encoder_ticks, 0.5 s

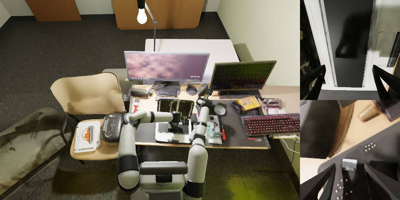R joints -28 8 22 -69 21 55 18, 620 -415 24, 57 -33 -75, -51 -86 -1, 53. L joints -85 1 -87 -87 46 63 -31, 381 -110 67, 8 -1 -100, -99 10 -9, 84. Camera -130 43 1156, 57 0 -82, -2 -100 -1
1726,2143,2294,1261,2283,2675,2257,53,1086,2055,1059,1053,2567,2765,1699,84

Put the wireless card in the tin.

1696,2112,2336,1346,2180,2621,2190,53,942,2287,1090,829,2586,2768,1608,84
